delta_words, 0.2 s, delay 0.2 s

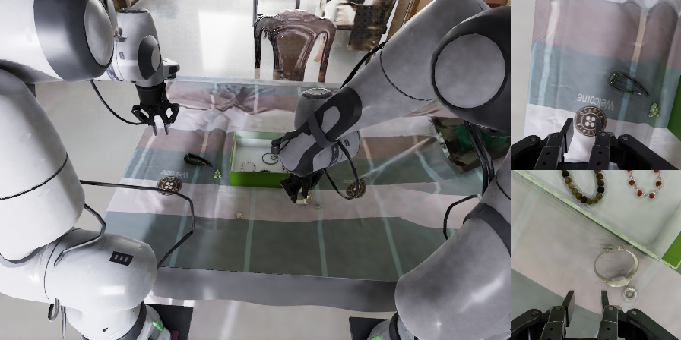R 147 734 607, 1 100 -3, 88 1 48, 34. L -279 621 769, 0 100 0, 99 0 11, 30. Camera 800, 1 72 70, 100 -2 0

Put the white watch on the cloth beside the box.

R down 4 away 6 tipaway 2 ccw 1 L right 0 open 1
